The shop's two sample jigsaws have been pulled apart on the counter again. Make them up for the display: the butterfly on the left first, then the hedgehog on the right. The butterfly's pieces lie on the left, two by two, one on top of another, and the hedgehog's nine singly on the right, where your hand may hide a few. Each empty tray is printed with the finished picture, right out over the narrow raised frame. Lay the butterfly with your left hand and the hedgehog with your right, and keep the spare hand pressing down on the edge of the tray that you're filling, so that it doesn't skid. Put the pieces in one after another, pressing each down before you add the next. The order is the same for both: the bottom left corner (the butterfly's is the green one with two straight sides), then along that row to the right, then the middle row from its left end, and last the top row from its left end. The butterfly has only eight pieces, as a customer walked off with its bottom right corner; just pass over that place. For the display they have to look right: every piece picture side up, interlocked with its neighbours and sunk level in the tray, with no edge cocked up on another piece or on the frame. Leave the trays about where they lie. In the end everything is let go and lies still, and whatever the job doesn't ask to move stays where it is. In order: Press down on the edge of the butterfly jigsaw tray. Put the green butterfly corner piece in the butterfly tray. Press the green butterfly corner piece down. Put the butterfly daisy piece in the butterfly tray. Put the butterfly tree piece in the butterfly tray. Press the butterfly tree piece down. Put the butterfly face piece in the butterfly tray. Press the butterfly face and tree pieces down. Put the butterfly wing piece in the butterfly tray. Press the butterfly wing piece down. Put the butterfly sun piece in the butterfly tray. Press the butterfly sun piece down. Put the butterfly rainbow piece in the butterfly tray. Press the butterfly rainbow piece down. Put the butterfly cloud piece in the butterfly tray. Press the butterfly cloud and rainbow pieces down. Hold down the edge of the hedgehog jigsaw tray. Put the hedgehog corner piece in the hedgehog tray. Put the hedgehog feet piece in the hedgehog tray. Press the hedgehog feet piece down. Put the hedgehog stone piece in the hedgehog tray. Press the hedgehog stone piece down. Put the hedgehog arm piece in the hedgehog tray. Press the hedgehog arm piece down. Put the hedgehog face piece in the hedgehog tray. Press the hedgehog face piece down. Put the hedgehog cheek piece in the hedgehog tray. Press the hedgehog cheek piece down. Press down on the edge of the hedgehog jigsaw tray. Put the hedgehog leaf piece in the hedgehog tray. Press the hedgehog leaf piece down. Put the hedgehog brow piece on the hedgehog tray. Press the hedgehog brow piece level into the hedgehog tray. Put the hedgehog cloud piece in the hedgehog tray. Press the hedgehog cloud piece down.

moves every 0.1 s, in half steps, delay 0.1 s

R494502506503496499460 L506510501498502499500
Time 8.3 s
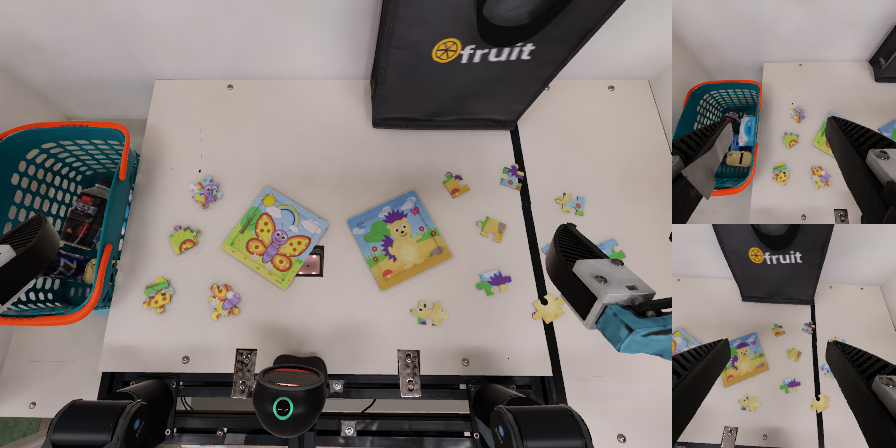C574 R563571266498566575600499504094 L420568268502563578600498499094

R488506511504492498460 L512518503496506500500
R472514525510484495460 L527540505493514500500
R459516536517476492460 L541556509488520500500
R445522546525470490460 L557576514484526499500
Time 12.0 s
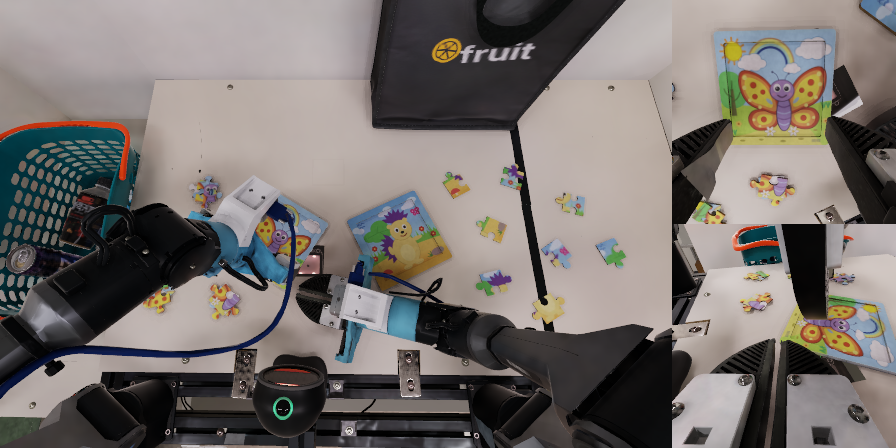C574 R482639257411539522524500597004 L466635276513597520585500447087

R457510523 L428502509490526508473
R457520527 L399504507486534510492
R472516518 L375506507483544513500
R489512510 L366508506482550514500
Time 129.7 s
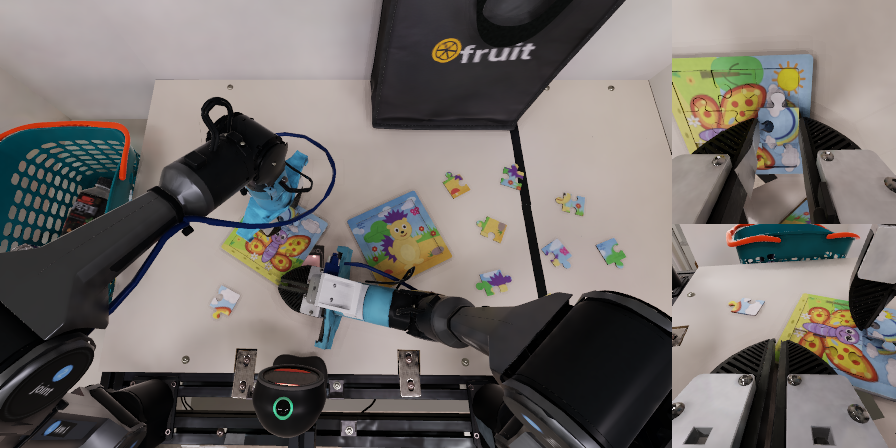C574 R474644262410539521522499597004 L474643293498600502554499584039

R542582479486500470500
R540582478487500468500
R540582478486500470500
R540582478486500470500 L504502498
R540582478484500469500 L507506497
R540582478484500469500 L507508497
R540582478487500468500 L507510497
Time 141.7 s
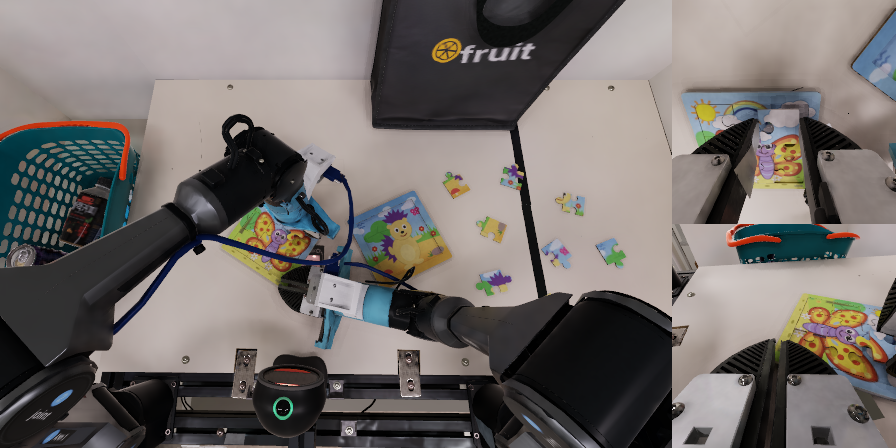C574 R474644262410539521522499597004 L481642288502600502585500447039

R540582478486500470500 L512502496
R540582478486500470500 L509498496
R540582478484500469500 L507498500
R540582478484500469500 L506496499
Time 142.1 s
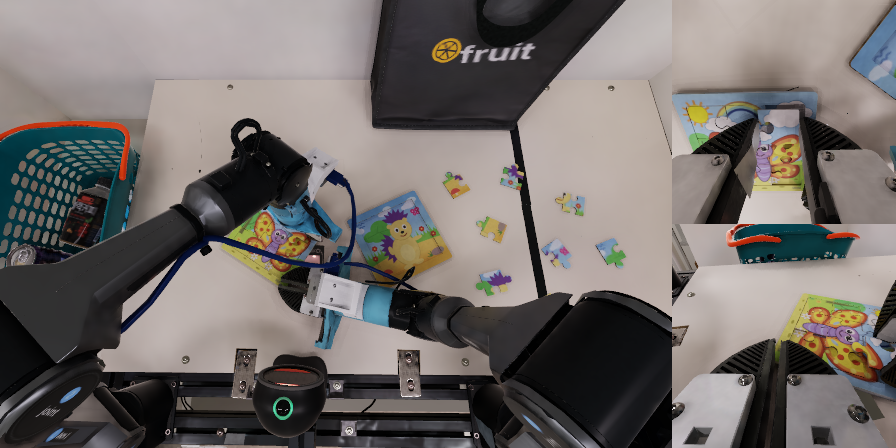C574 R474644262410539521522499597004 L482643288501600502584500446039

R540582478487500468500 L504494500
R540582478487500468500 L504494500
R540582478486500470500 L506492501
R542582479486500470500 L504494500
R540582478487500468500 L504494500
R540582478486500470500 L504494500
R540582478484500469500 L503494502
R540582478486500470500 L503494502
R540582478487500468500 L503494502
R540582478487500468500 L501496503
R540582478486500470500 L502496501
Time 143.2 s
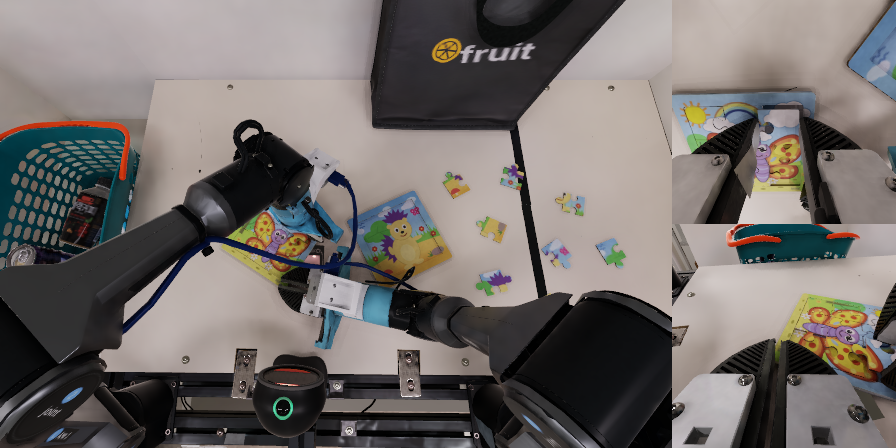C574 R474644262410539521522499597004 L482643287501600502584500446039

R542582479486500470500
R540582478484500469500
R540582478486500470500
R540582478487500468500
R540582478487500468500 L501502498
R540582478486500470500 L504506498
R542582479484500469500 L505508496
R540582478486500470500 L505510496
R540582478487500468500 L504510498
R540582478487500468500 L501510498
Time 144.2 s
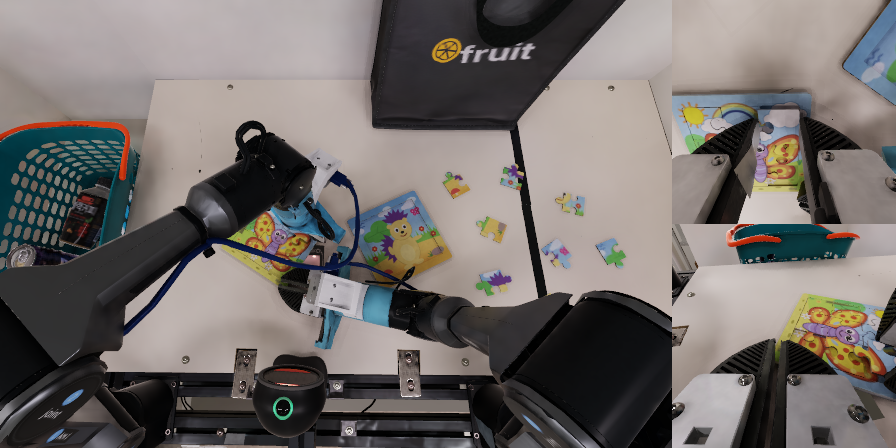C574 R474644262410539521522499597004 L483643287501600502584500446039

R540582478486500470500 L500510500
R540582478486500470500 L500510500
R540582478484500469500 L500510500
R540582478484500469500 L500510500
R540582478487500468500 L498510499
R540582478487500468500 L497510498
R540582478486500470500 L498508496
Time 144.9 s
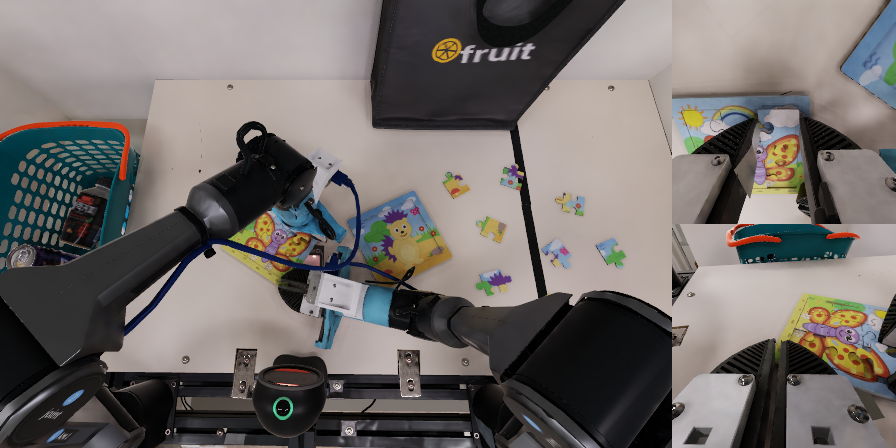C574 R474644262410539521522499597004 L484643288502600503584500446039

R542582479486500470500 L498506496
R540582478486500470500
R540582478486500470500
R540582478486500470500
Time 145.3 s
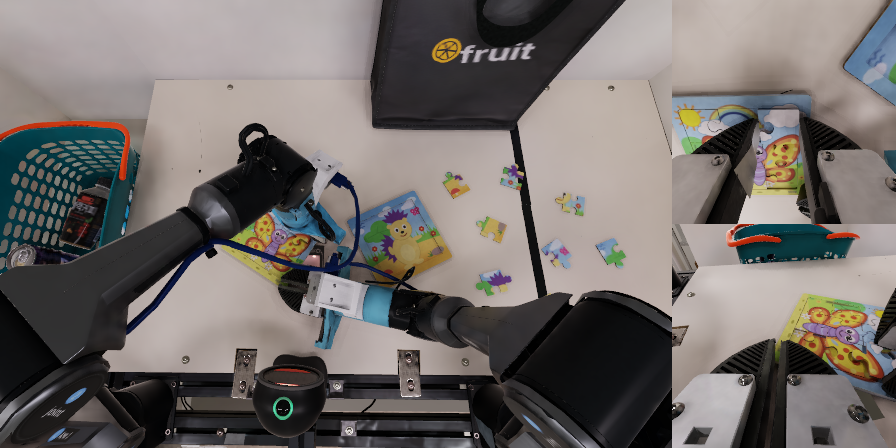C574 R474644262410539521522499597004 L484644287501600502584500446039

R540582478486500470500
R540582478486500470500 L500500500500500500514
R540582478486500470500 L500500500500500500508
R540582478486500470500
R540582478486500470500
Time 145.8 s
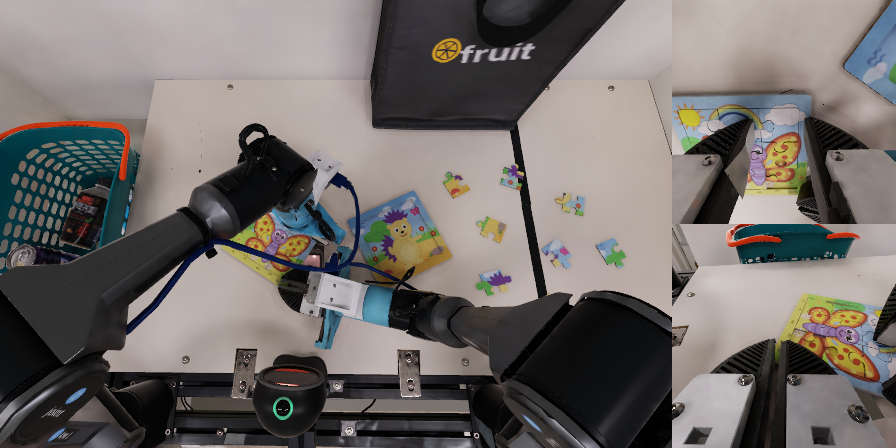C574 R474644262410539521522499597004 L484644287501600502584500446048

R540582478484500469500
R540582478484500469500
R540582478486500470500
R540582478487500468500 L500494500
R540582478487500468500 L500488500
R540582478486500470500 L500490500
R542582479486500470500 L500490500
R540582478484500469500 L500490500500500500469
R540582478486500470500 L502490501500500500469
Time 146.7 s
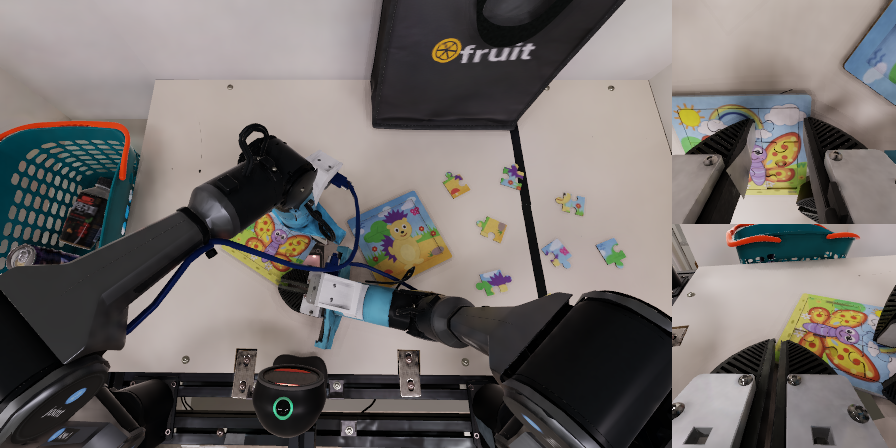C574 R474644262410539521522499597004 L484644287501600502584500446041

R540582478487500468500 L502490501500500500483
R540582478487500468500 L501490503
R540582478486500470500 L500494500
R542582479484500469500 L500496500
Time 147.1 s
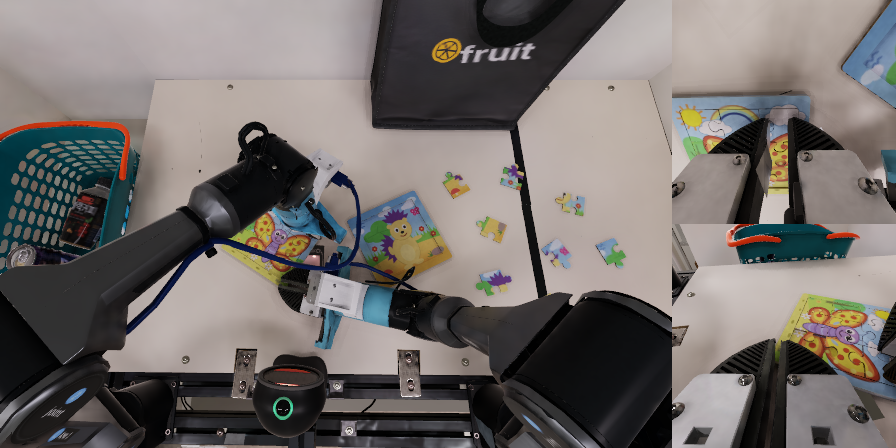C574 R474644262410539521522499597004 L484644287502600502584500446017

R540582478486500470500
R540582478487500468500 L500500500
R540582478487500468500 L500504500
R540582478486500470500 L500510500
R540582478484500469500 L500514500
R540582478486500470500 L494524494496500502500
R540582478486500470500 L489534488492500505500
R540582478487500468500 L490532489494500506500
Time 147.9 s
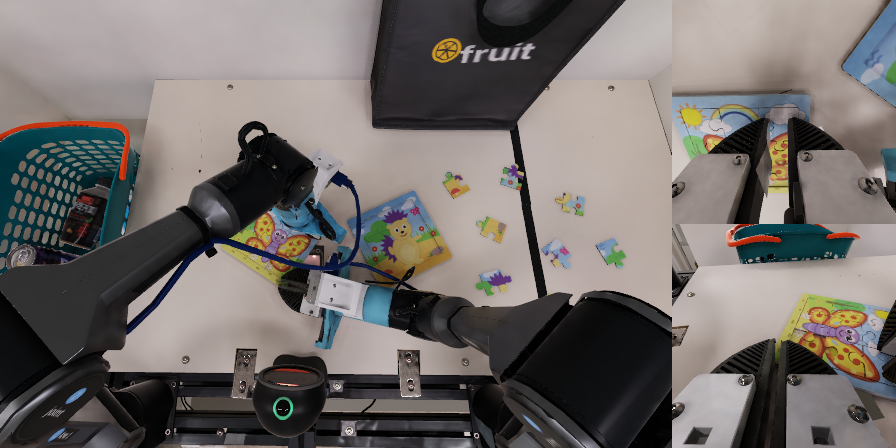C574 R474644262410539521522499597004 L484644287501600502584500446017

R540582478486500470500 L493526493
R540582478486500470500 L493522496
R541582476486500470500 L493522496
R540582478486500470500 L494520494
R540582478486500470500 L494520494
R540582478484500469500 L494520494
R540582478484500469500 L494518494
R540582478487500468500 L494518494
R540582478486500470500 L494518494
R519530488493500489500 L499504502500500500500
R497478498499500509500 L503492507502500497500
R499472497499500506500 L492480505
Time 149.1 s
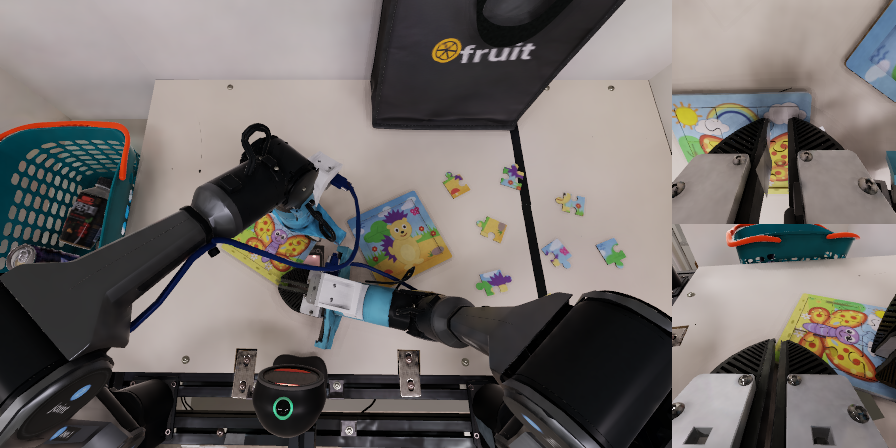C574 R474644262410539521522499597004 L483645287501600501584500447017

R502470497 L481470504
R511466502503504499500 L479454508510502495490
R520472510506508494500 L479438515520502491490
R541484525508516484500 L475446529531504491500
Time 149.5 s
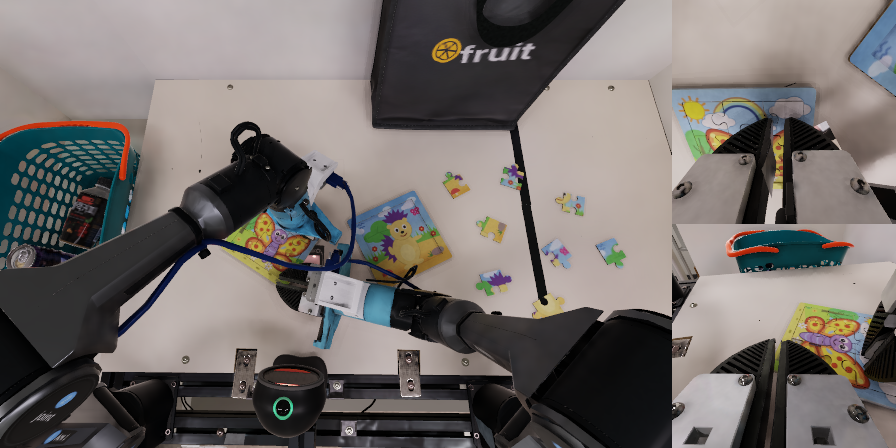C574 R474639263410537523524499597004 L481642286501600502585500447008

R558496539509524475500 L471460543542506493500
R579504552505534465540 L465474556551508494500
R594508561502540459540 L462480564555512495500
R608508561495546455540 L468478567559518489500
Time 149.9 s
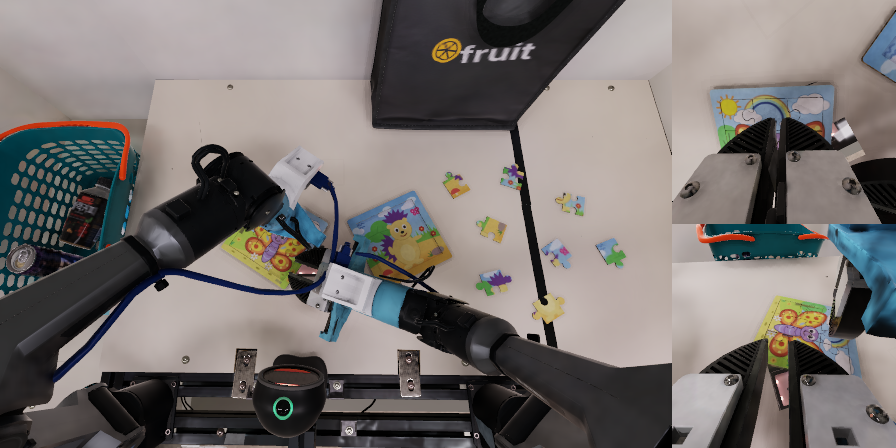C574 R483636269420548536536490593027 L476639291504598521582509444004

R617506559491548454540 L473476566561524486500
R618498553482552458540 L489474559559530481500
R619494544474552462529 L500474552557534477500
R620492528464554468513 L521472539550540470500
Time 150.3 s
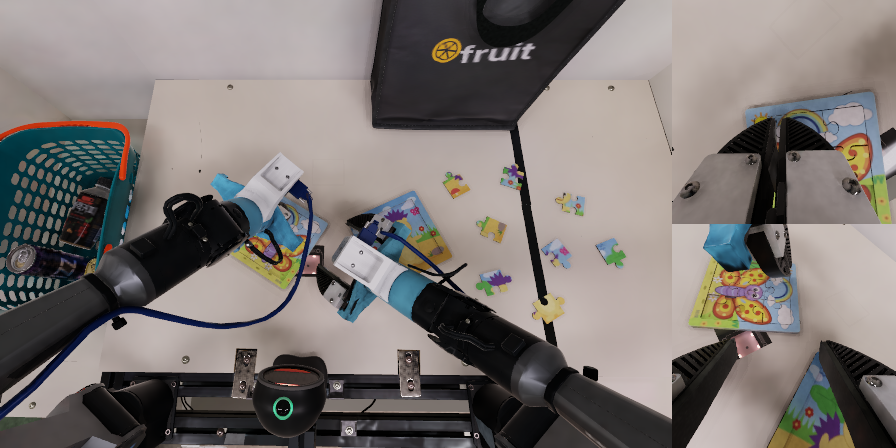C574 R501637278446567551557484581085 L471640299515587547575521438004

R620494516455554470500 L537470528543544465500
R612494499448550477500 L555466513534550460500
R603494489445548482500 L568464500528554459500
R590494481449542487500 L584472482516558456500
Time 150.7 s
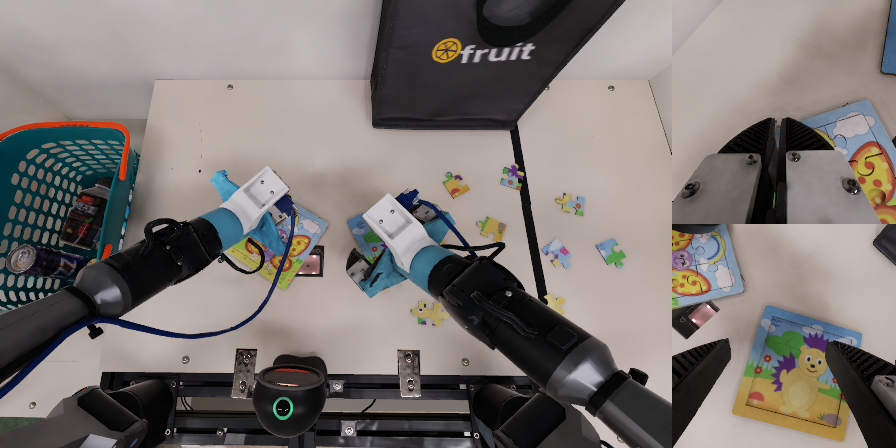C574 R520635281474586544578492562093 L475639302542571557563523426004

R578496478451536491500 L593482468507558455500
R558500479463526496500 L597486462498558454500
R540504481472518496500 L598486457494558456500
R525504487482508498500 L592480463494554461500
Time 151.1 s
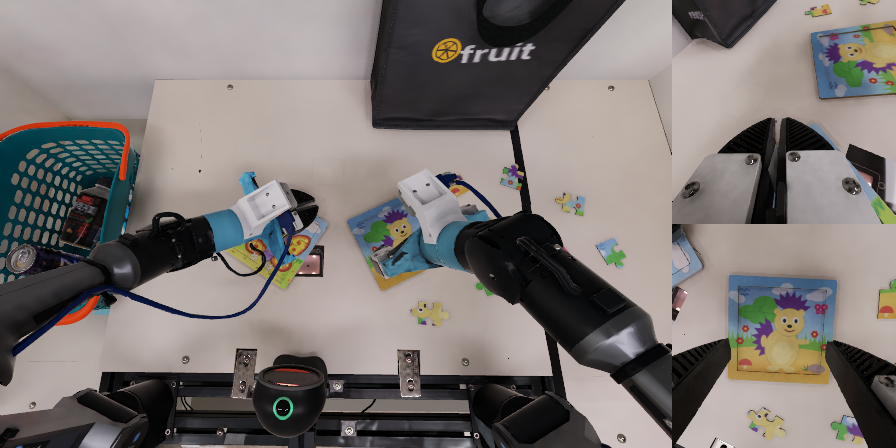C574 R531633279485595526589502546093 L490640297573556539540510409004

R516504493489504498500 L584476468496550465500
R509504496 L563476478498536473500
R507504497 L543476487501526479500
R506504499 L525478497503514488500
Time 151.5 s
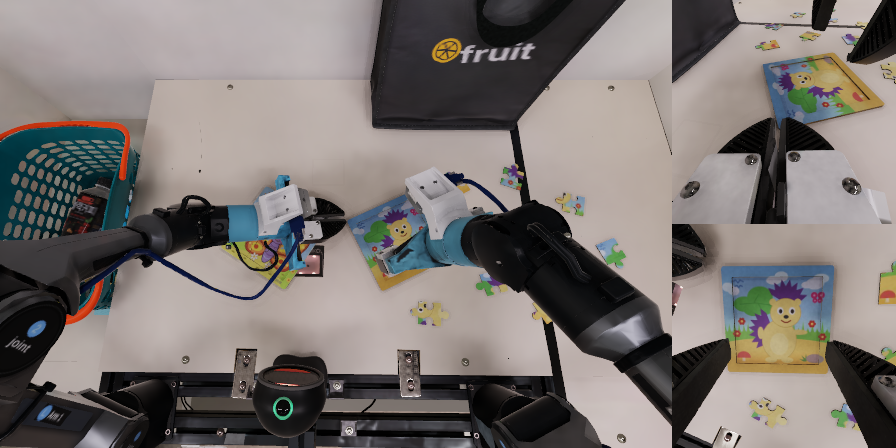C574 R532633277486596522590504543093 L502640290589544515517500402004

R506504499 L515480502504508490500
R506502499 L508482505504504493500
L506482509505502496500
L505480510505502496500
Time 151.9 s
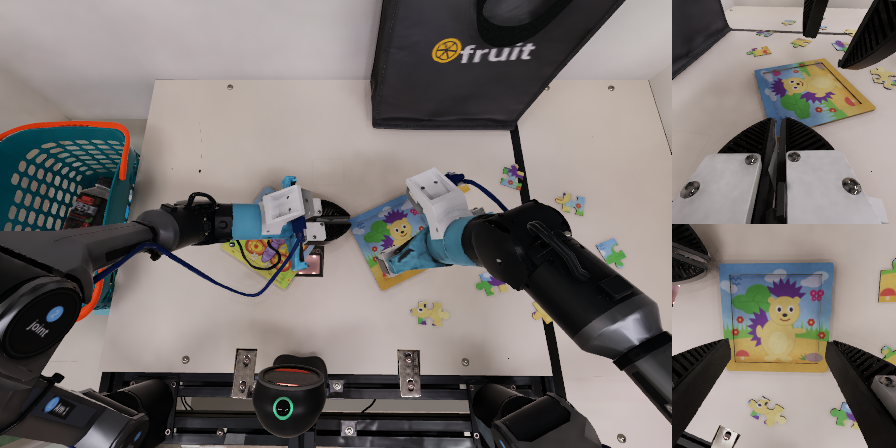C574 R533634277486597521590504543093 L504640289590541511513498401004

L505480510505502496500
L505480510505502496500
L503484507505500496500
L501488506
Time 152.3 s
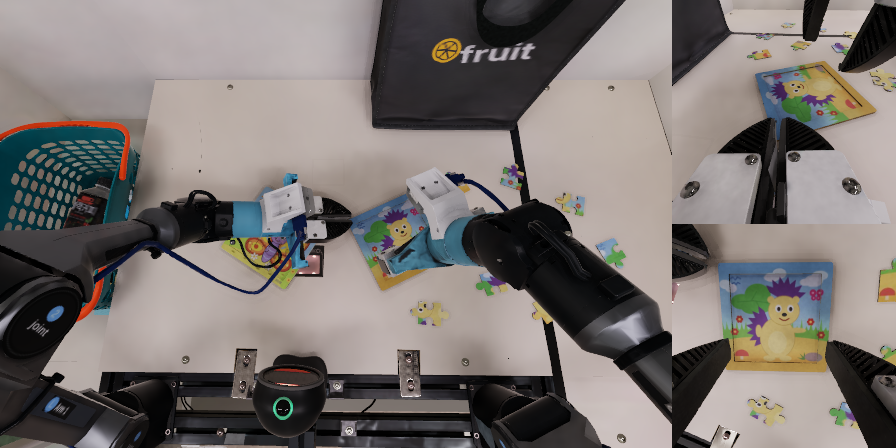C574 R533634277486597521590504543093 L505639290591540511512499401004

L501492503
L501494503
L501494503
L501494503
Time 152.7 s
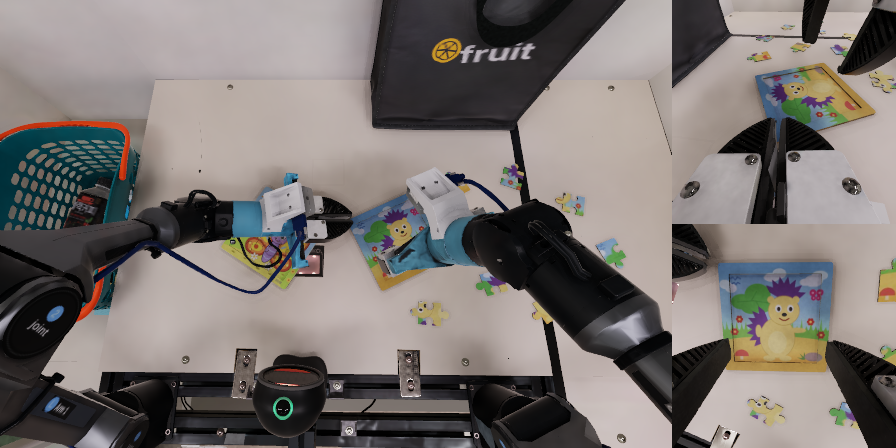C574 R533634277486597521590504543093 L505639290591540511512499401004

L501496503
hold
hold
hold
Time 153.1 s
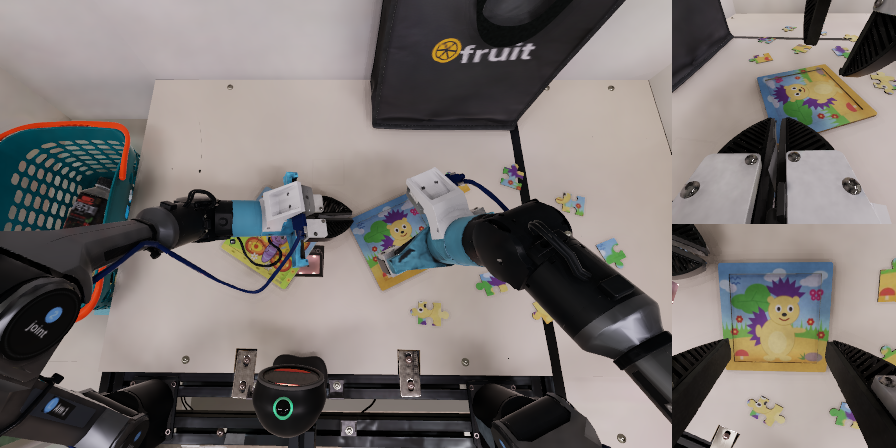C574 R533634277486597521590504543093 L505638291591539512513500401004

hold
R510500514498500499460 L503502499
R521500527497498498460 L507502500
R544502554492496495473 L510512499
R562504574488496493492 L513520499498502499500
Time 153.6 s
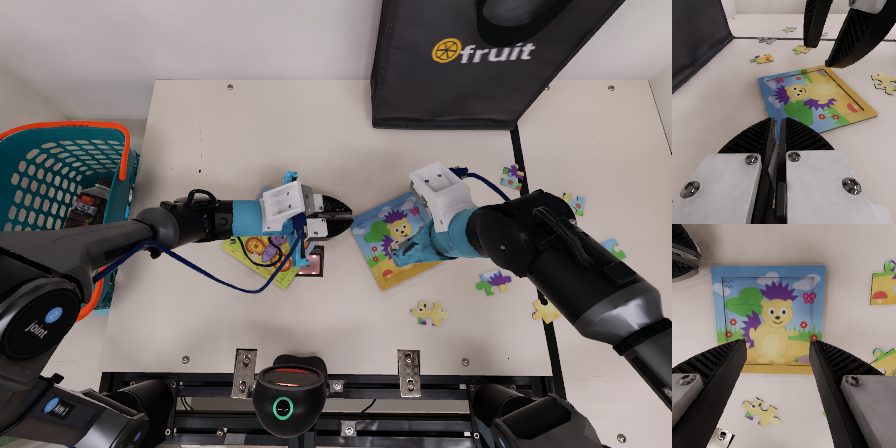C574 R536634280487597519590504543058 L505638291591539512513500401004

R578510591485494490500 L511520497
R587514599483494489500 L507516497
R584522595480492490500 L505510496
R580530590482492491500 L504508498
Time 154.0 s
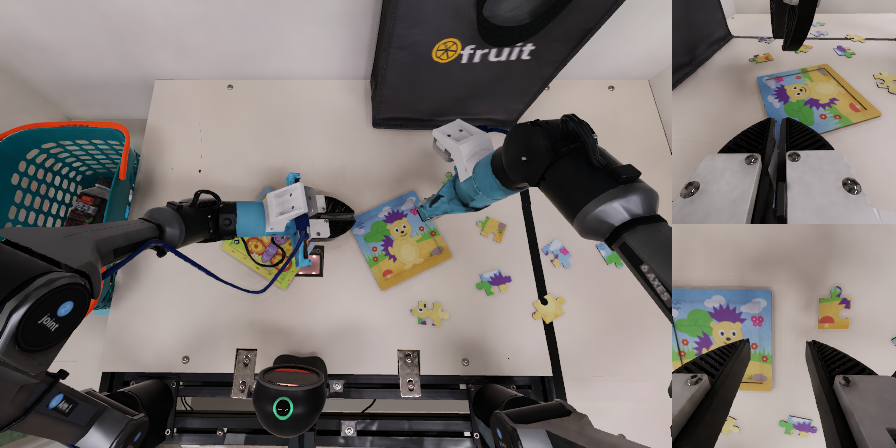C574 R548635297491599511590503544053 L506639291592538512513500401004

R560534566486494492500 L504508498
R546536543490494494500 L504508498
R527532521493496496500 L504508498
R515528510496498495500 L502506497
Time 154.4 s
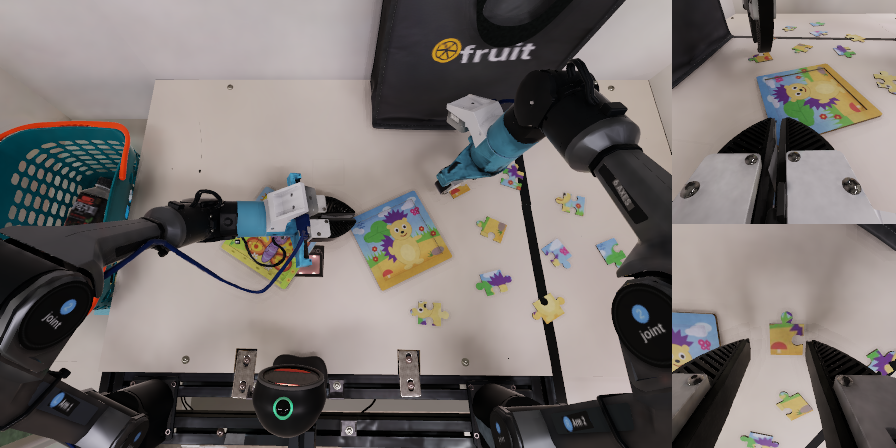C574 R558641308494600504589504546053 L507640291592538511513499401004

R508516503
R505506503
hold
hold
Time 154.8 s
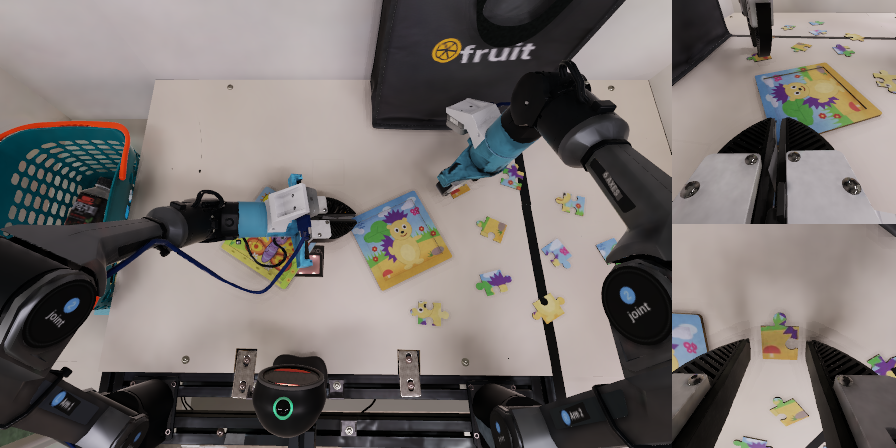C574 R559644309495600501588504546053 L507640291592538511512499401004

hold
hold
hold
hold
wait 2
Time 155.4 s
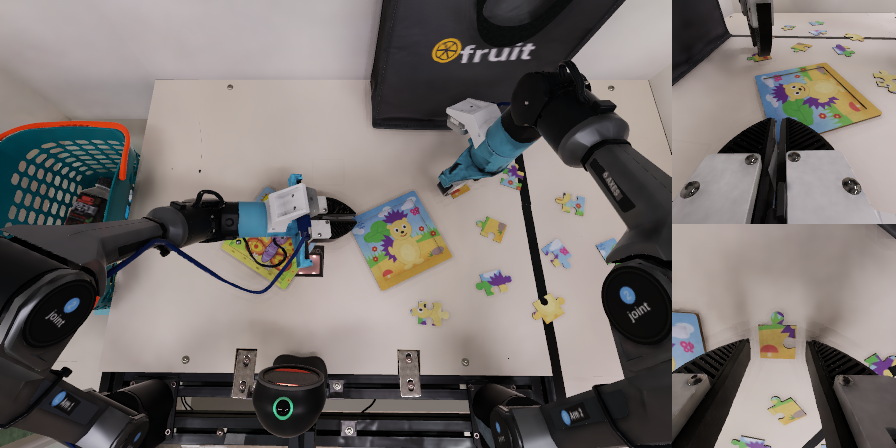C574 R560644309496600501588503547053 L507640291592538511512499401004

hold
R496508502 L502508497
R494518501503498499500 L503514495
R494520501 L503516495
R497522498 L500514496
R499518494 L492526495499502506500
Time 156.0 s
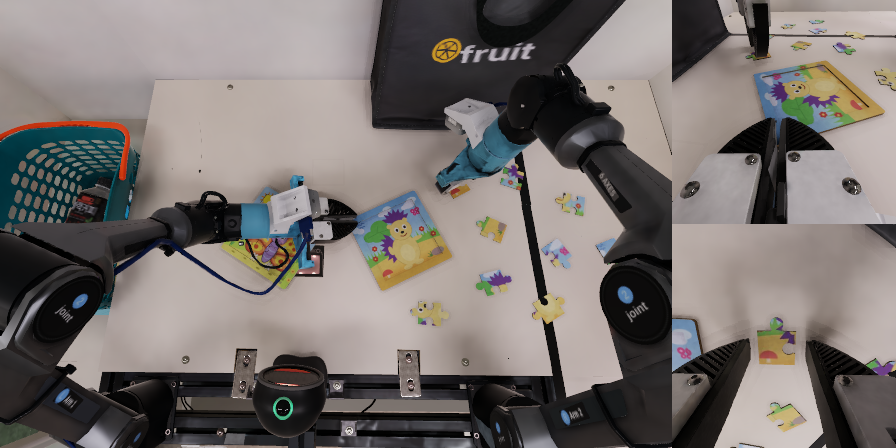C574 R559645310496600503588502547053 L507642290592538511512500401004

R500512493 L485540493497502512500
R500508493 L479550492496500518500
R500508493 L473566490494500525500
R498508492 L469576490494500529500
R500508493 L462588488493500533500
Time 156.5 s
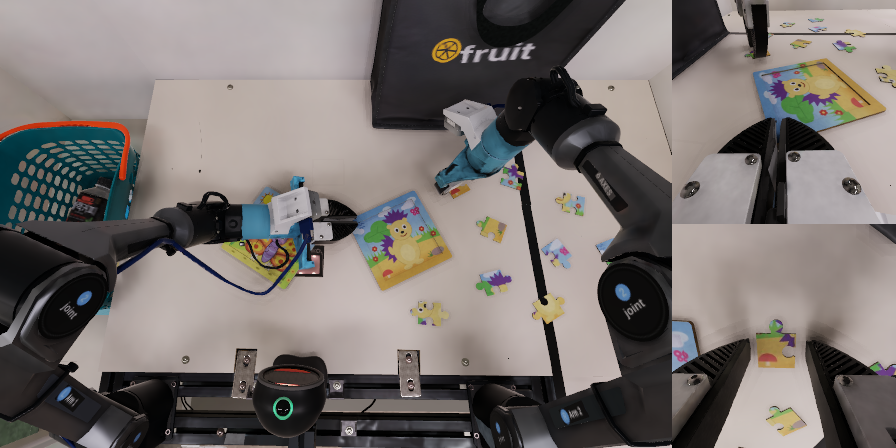C574 R559646310496600503588502547053 L507643290592538511512500401004

R500506493 L464584487493498531500
R500504496 L465582488493498531500
L465582488493498531500
L465582488491498530500
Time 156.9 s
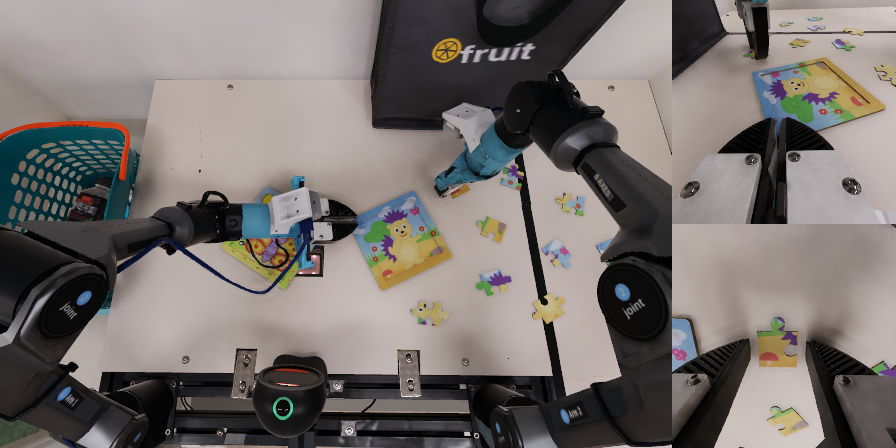C574 R559647309496600502588502547053 L507643290592539510511501401004

L465582488491498530500
L465582488491496530500
L465582488491496530500
L465582488491496530500
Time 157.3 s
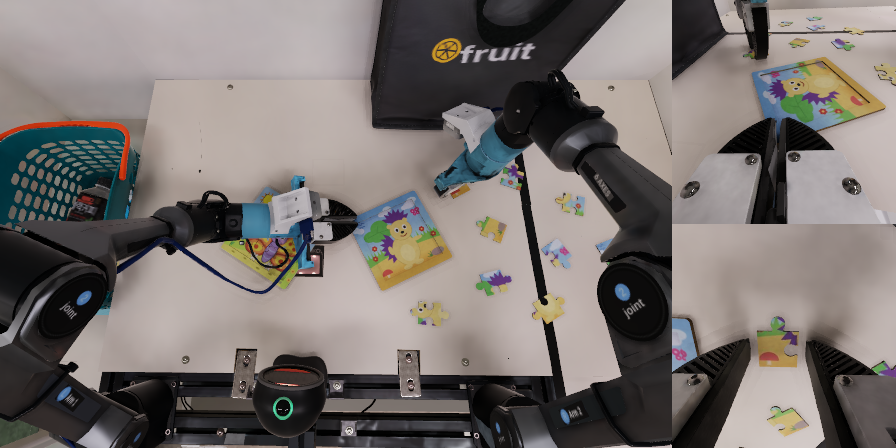C574 R559647309496600502588502547053 L507643290592539510510501401004

R500500500500500500480 L465582488491496530500
R500500500500500500480 L465582488491496530500
R500500500499500502489 L465582488491496530500
L464582487491496530500
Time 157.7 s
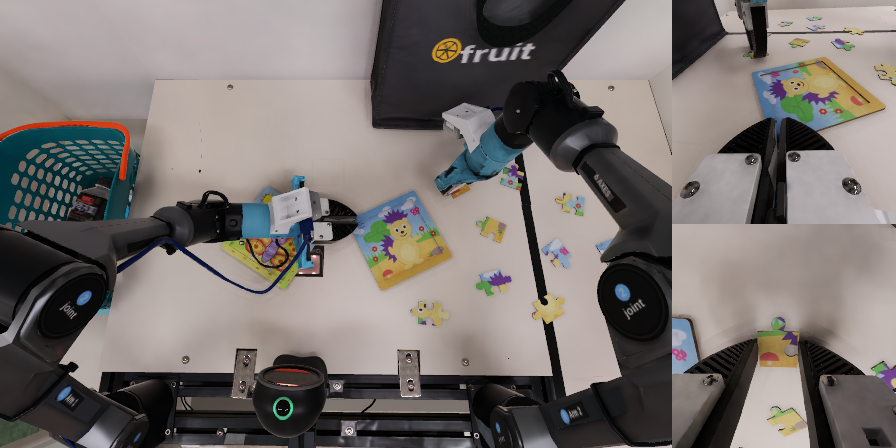C574 R559647309496600503588502547038 L507643290592539510510501401004

L465582488491496530500
L465582488491496530500
R498492499500498500506 L464582487491496530500
R498484499 L465582488491496530500
R489472488 L465582488491496530500
R479460477 L465582488491496530500
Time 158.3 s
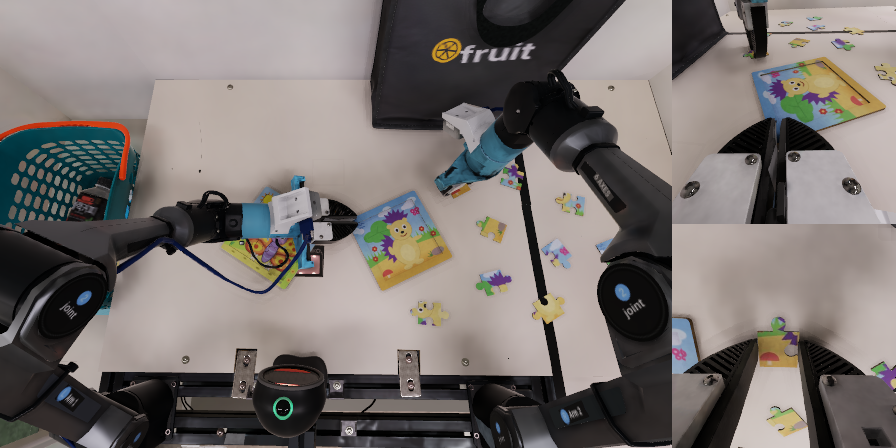C574 R559647309496600502588502548038 L507643290592539510510501401004

R458456450500502500500 L464582487491496530500
R438462426499504502500 L464582487491496530500
R421474401496506502500 L465582488491496530500
R411480393499506502500 L465582488491496530500
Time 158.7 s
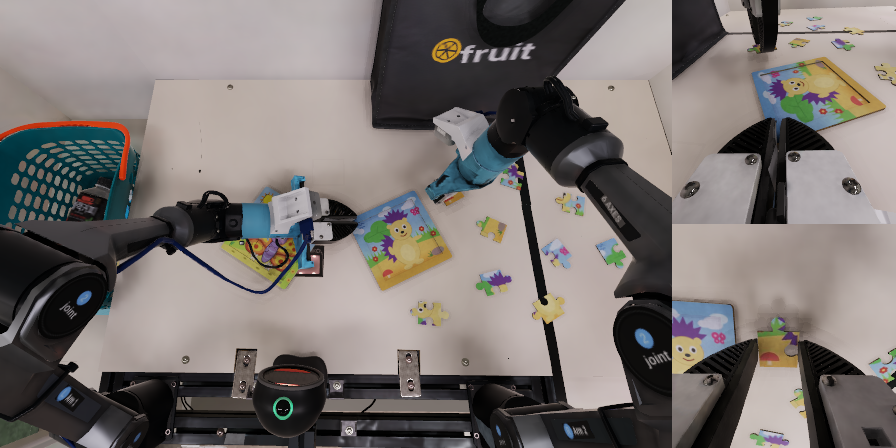C574 R551641301496600503588503548038 L507643290592539510510501401004

R407486388499508502500 L464582487491496530500
R406490394502508504500 L464582487491496530500
R413496405503508502500 L465582488491496530500
R421500415503508502500 L465582488491496530500
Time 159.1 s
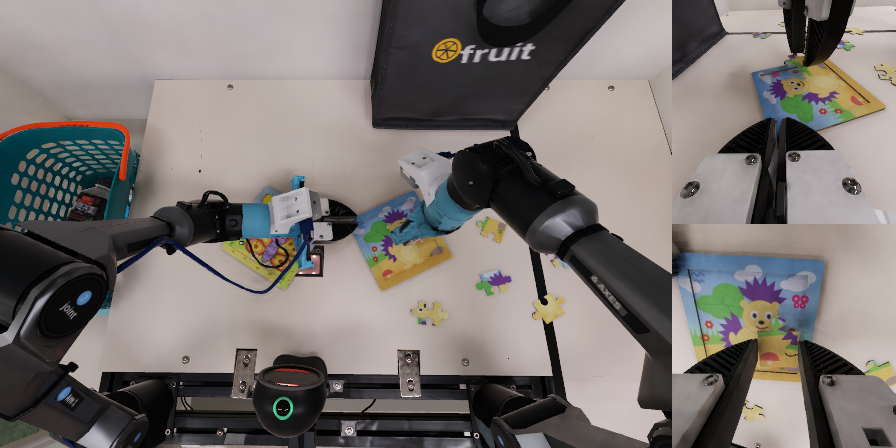C574 R538640284495600500588504547038 L507643290592539510510501401004

R440506437503508502500 L465582488491496530500
R459510456503506502500 L465582488491496530500
R476512478503506502500 L464582487491496530500
R486512492 L465582488491496530500
